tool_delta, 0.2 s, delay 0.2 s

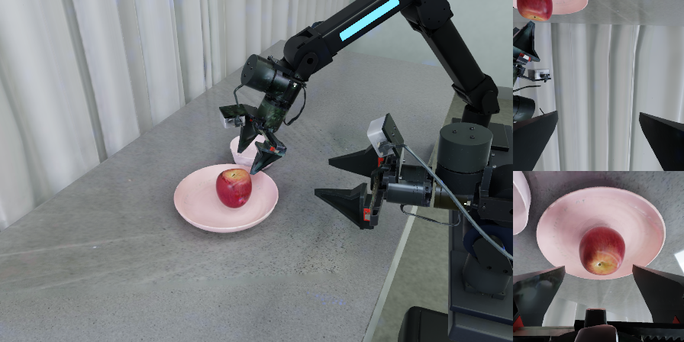R -18 517 780, -45 88 -14, 31 0 -95, 84. L 110 393 542, -92 13 36, -36 0 -93, 85. Camera 628, 0 57 82, 100 0 0

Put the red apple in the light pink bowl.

R497506507500499501501
